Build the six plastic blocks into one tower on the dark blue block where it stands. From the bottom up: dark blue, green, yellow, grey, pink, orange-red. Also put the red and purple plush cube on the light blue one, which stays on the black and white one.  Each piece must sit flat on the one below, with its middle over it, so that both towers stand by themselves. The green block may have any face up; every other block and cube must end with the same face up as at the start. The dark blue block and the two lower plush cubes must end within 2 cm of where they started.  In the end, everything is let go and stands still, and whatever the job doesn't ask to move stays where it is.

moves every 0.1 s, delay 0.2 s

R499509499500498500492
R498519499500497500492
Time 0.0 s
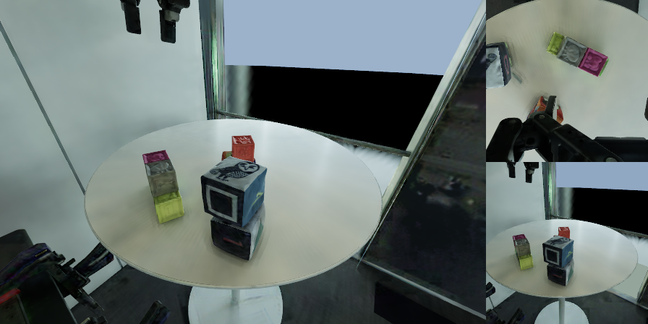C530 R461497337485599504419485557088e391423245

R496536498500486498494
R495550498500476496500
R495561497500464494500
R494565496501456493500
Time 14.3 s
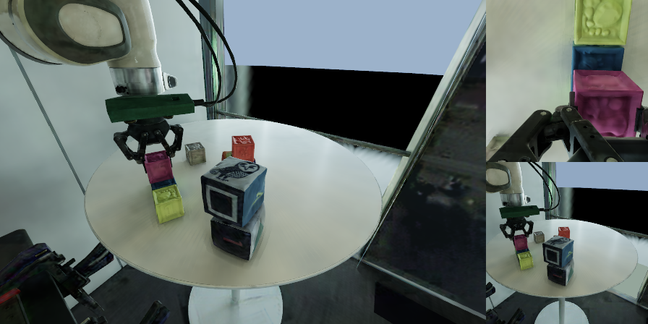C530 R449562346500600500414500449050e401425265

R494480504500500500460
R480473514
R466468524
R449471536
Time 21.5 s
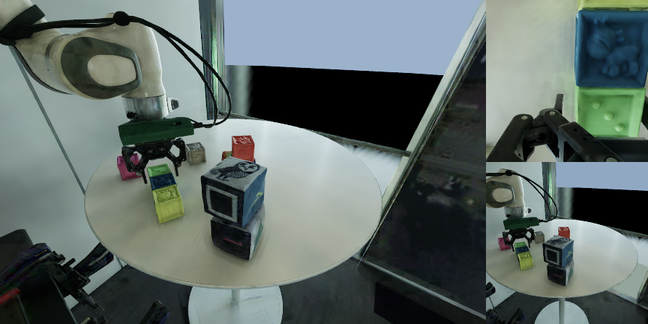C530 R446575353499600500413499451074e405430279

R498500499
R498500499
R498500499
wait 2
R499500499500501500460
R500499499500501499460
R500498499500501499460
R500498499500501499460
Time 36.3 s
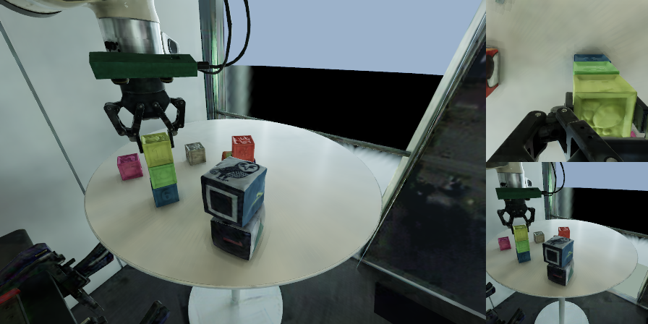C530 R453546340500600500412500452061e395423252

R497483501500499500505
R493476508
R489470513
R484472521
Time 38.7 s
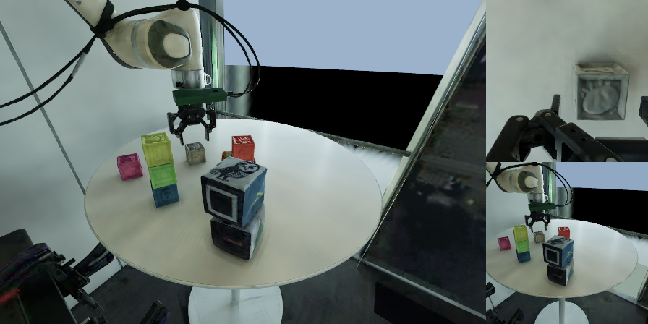C530 R461565390500600501412501453079e413442297

hold
hold
hold
hold
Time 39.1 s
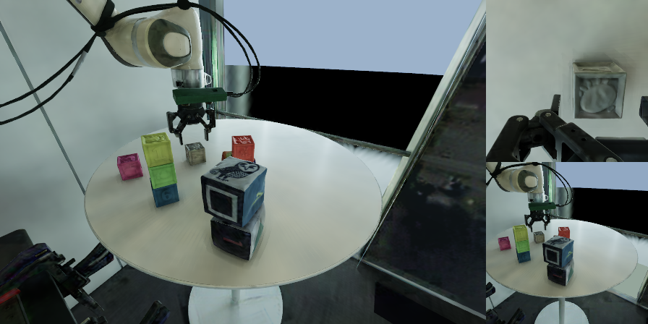C530 R460565390499600500412499453079e413442297

R500511500500499499500
R500521500500497499500
R500528500
R501531501
R502526502
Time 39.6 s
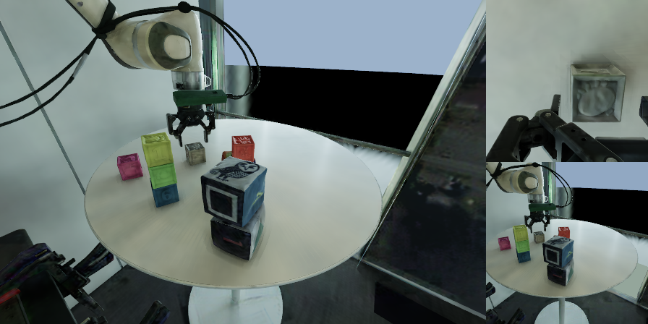C530 R460567389499600499413498452079e414443298

R503518503
R503510503
R503505504
R503501504502499499495
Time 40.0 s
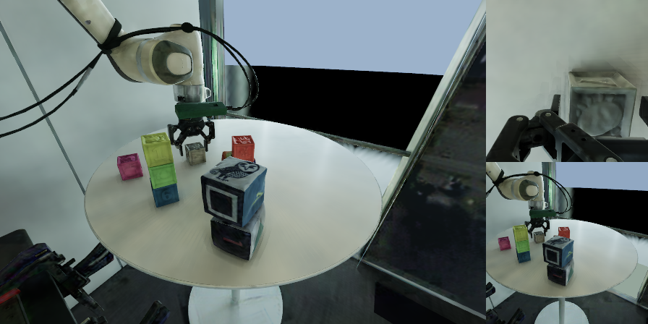C530 R459575389498600498413498451079e415445301

R503501504502499499495
R503501503
R503501503
R502501503
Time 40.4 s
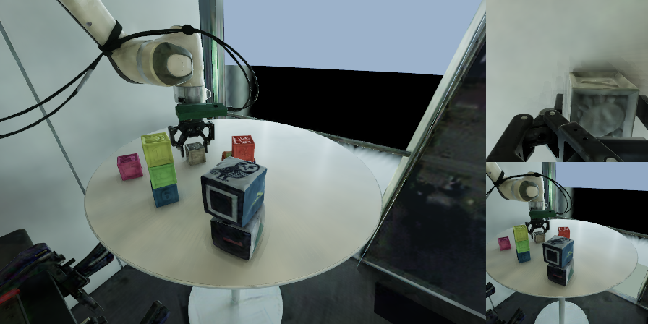C530 R460575389498600498413498450074e415446301

R502501502
hold
hold
hold
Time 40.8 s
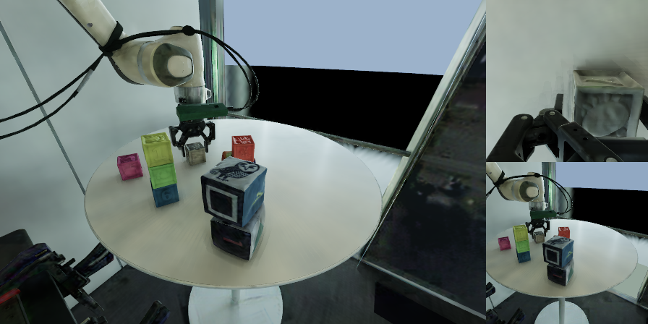C530 R460576390499600500413499450074e415446301

hold
R499500499500500499460
R499500499500500499460
R499499498500500499460
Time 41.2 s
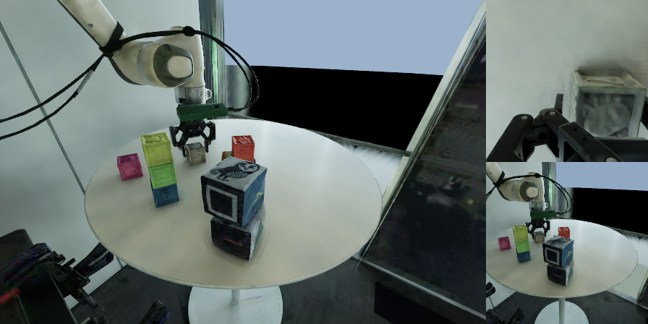C530 R460576390499600500413499450073e416446301

R500499498500500499460
R500499497500500499460
R500499497499500500460
R499490496499500500460
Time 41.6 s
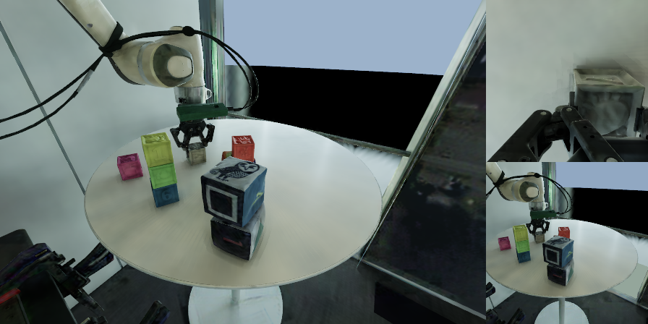C530 R460576391499600500413499450050e415446301

R499481495499500500460
R497463488
R495446480
R490428466
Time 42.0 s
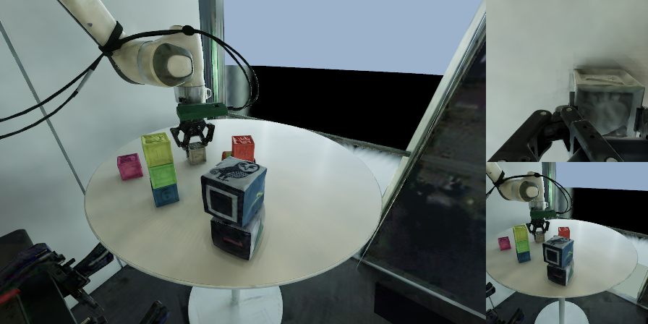C530 R460575391499600501413500450050e415445300

R485416454499501500490
R481411445
R478411439499502500490
R476417433499503499490
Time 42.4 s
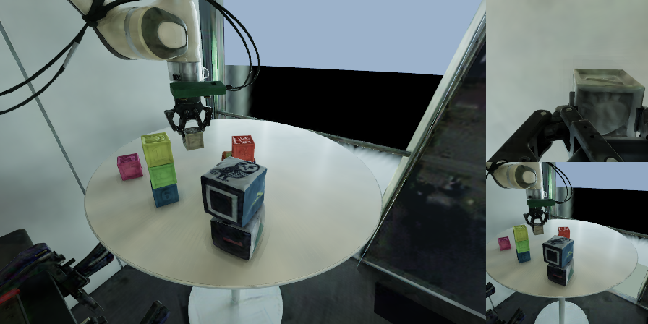C530 R459557386500600502413501450050e411437291

R477423428499504499490
R481440422499504499490
R485455417500504500490
R491477418499503500490
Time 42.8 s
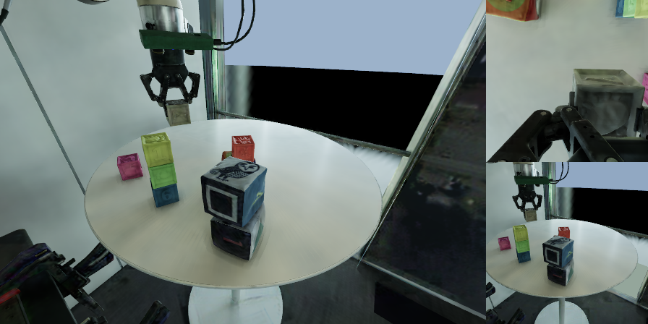C530 R455534372501600502413502451050e402427271

R494494421
R495508438
R496516453
R496516472
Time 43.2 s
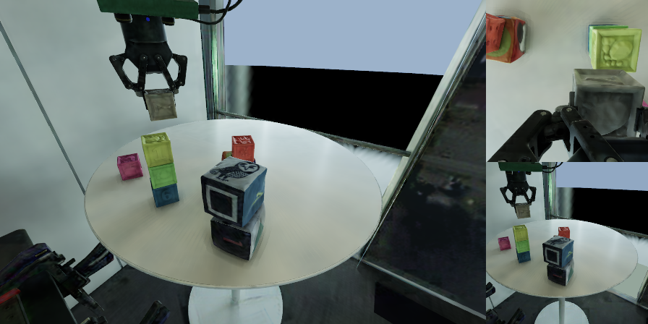C530 R454527351502600502412502453050e394423253

R498514484
R499507492
R501501495
R502497496
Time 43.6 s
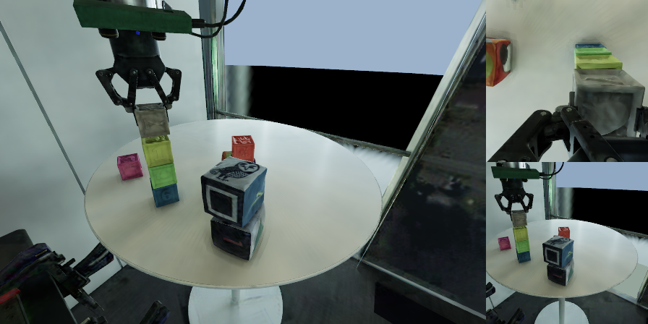C530 R452532343501600500412501453050e392423248

R502496496
R502496496
R502496496
R501496497
R500497497
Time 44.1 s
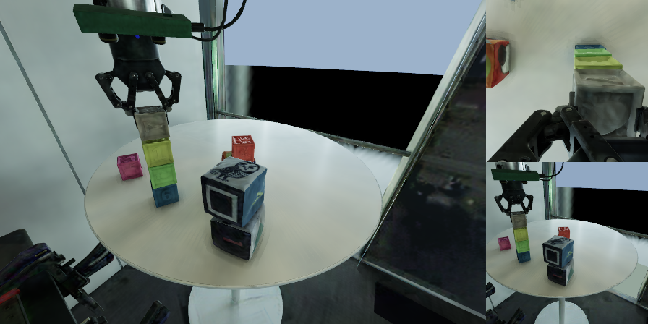C530 R453533343501600501412501453050e392423248

R499498498
hold
hold
hold
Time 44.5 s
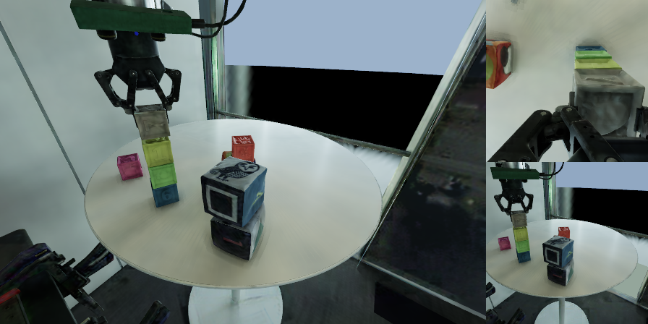C530 R453532342501600501412502453050e392423247

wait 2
R499504501
R498509500498500502490
R498509500
R499509500
R500507502499500501531
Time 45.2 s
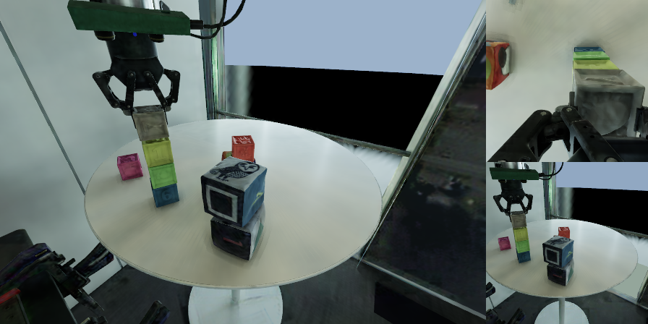C530 R452533341501600501412501453050e391423246

R501506503499500501531
R501505503499500501531
R501505504499500501523
R500497505499500501514
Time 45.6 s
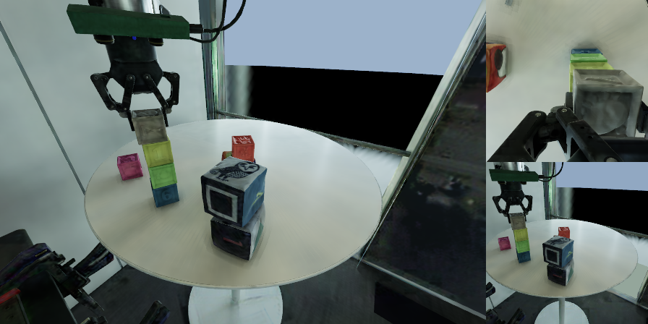C530 R452534340500600500412501453061e392423246

R499490506499500501505
R495489513
R492490520
R486499526
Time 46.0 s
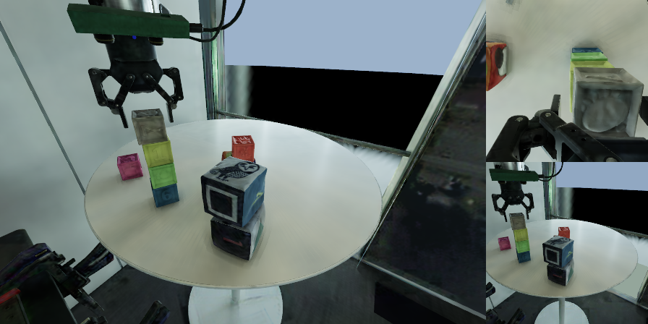C530 R452533341501600501412501453080e392423247

R482509532498502502500
R475521538497503502500
R471530543498503502500
R460539548499502502500
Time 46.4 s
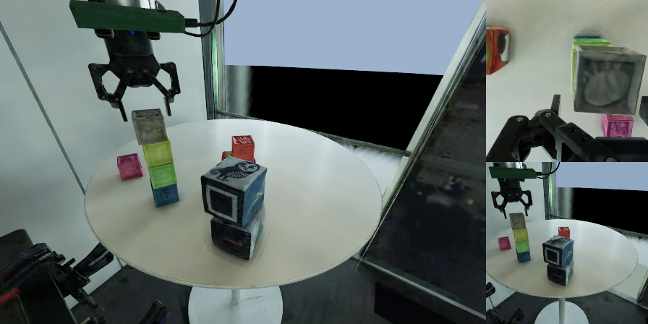C530 R449532347502600501413502451080e392423249

R451544551499502502500
R443550546499501502500
R439553541
R448554529500501503500
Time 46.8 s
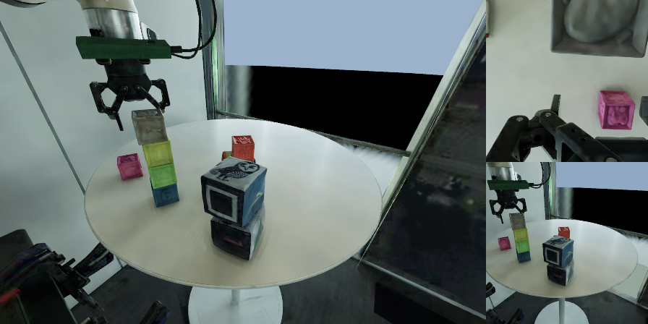C530 R437543358502600500414502450080e395424259

R457554518500502503500
R471546508500503502500
R481537503500504502500
R489523502500504502500
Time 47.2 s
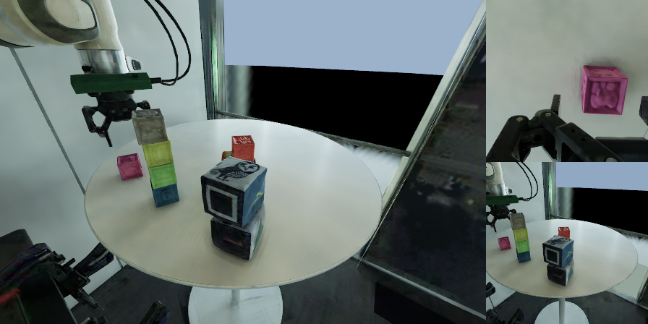C530 R421558366501600500415501447080e396426270

R493512502500503501500
R495505503500503501500
R495502503500503501500
R495502503500503501500
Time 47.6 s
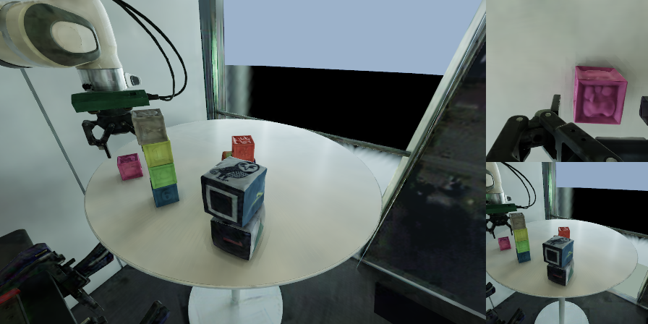C530 R419565365501600500415500448080e397427274

R495502503500503501500
R496502503500503501500
R497502502
R499502502
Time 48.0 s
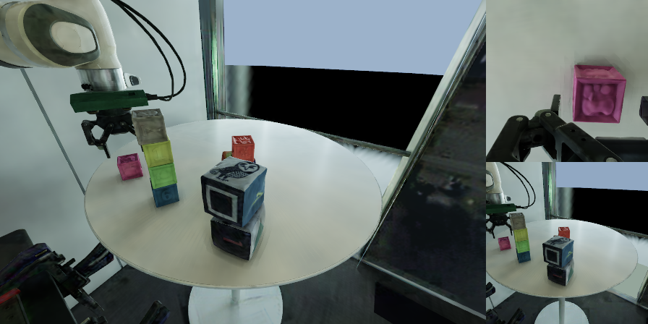C530 R418565366501600500414500449080e397427274

R501501502
R501501501
R502500501
R502499501
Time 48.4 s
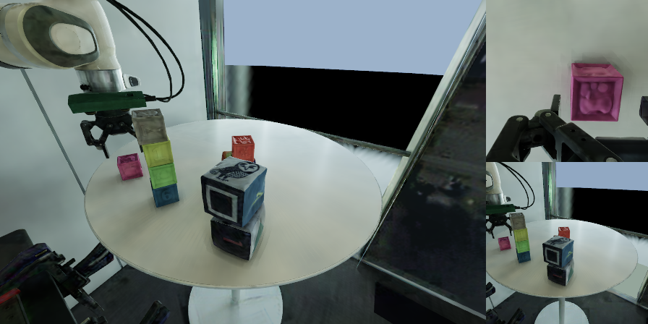C530 R417565366500600500413500450080e397427275

hold
hold
hold
hold
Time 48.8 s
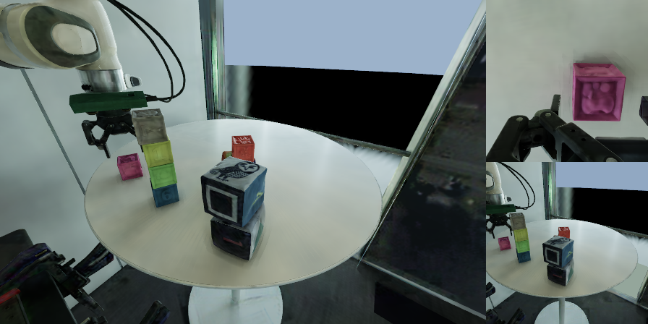C530 R418565366500600500413500451080e397427275

hold
R500510500
R499520500
R500527501
R500531501
R501526500
R501518500
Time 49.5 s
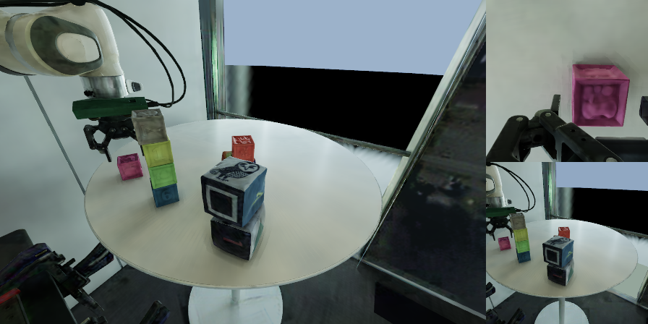C530 R417569366499600500413499451080e398429278

R502510500
R502504501
R502501501501500499495
R502500501501500499495
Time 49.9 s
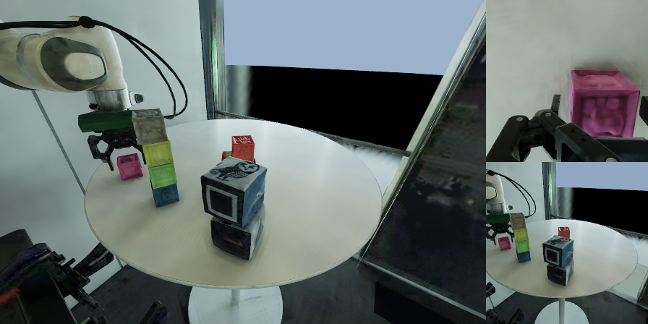C530 R417575366499600499413498451080e400430283

R502500501
R502500500
hold
hold
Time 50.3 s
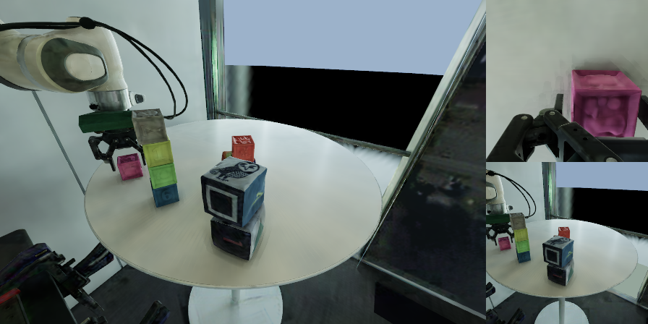C530 R417576366499600499413499451074e400431283

hold
R501500499
R501500498
R501500498
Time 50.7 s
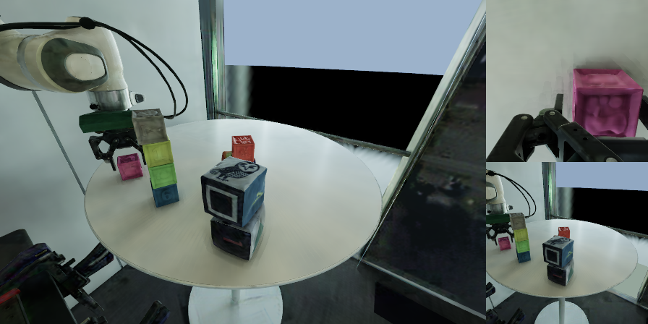C530 R417575367499600500413499451074e400431283

R501500498500500499460
R501500498500500499460
R501499498500500500460
R500499499500500500460
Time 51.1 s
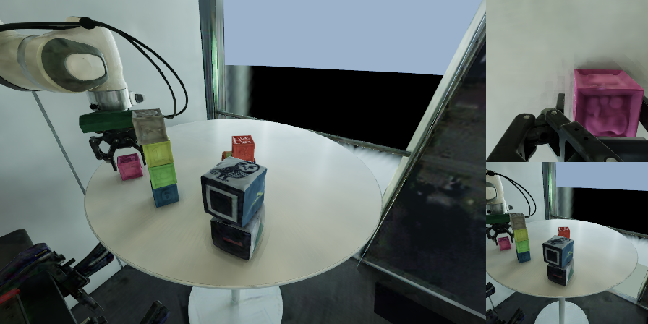C530 R417576367499600500413500450067e400431283

R500498499500500500460
R500498499500500500460
R500488500500500500460
R500478501500500500460
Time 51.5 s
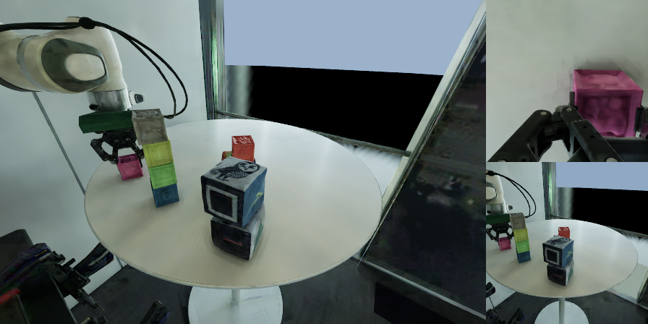C530 R417576367500600500413500450050e400431283

R501456506
R502436509
R507414510
R512401509
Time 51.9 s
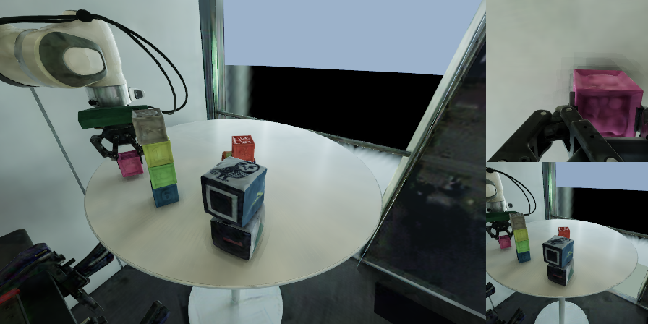C530 R418571368500600501413501450050e399429280

R520397498500501501490
R526399487
R533406473500501502490
R536413464
